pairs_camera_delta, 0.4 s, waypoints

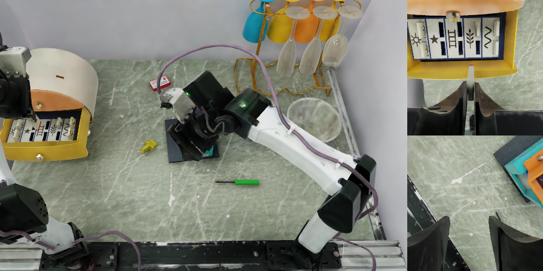R -34 31 821, -58 27 77, 45 -68 58, 45. L -429 -55 808, -2 0 100, 100 -2 2, 7. Camera 960, 3 -52 -85

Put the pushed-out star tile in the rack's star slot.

R: position x=-1 y=-1 z=+1 rotation rx=-0.2 ry=+0.2 rz=+0.2 grip=+1 | L: position x=-62 y=-11 z=+26 rotation rx=-0.5 ry=-2.1 rz=+1.3 grip=-7
